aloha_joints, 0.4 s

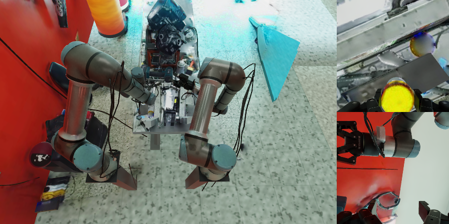R joints 73 -19 105 -178 21 3, 616 -85 226, 25 90 36, -10 -35 93, 72. L joints 58 -49 115 -157 -90 -97, 528 131 68, 0 0 -100, -91 42 0, 53. Camera -189 -34 1203, 47 -2 -88, -1 -100 2
[1.014, -0.856, 2.012, -2.734, -1.570, -1.691, 0.61, 1.278, -0.338, 1.826, -3.099, 0.366, 0.049, 0.82]

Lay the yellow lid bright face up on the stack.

[1.014, -0.837, 2.009, -2.746, -1.570, -1.691, 0.16, 1.278, -0.338, 1.826, -3.099, 0.366, 0.049, 0.82]
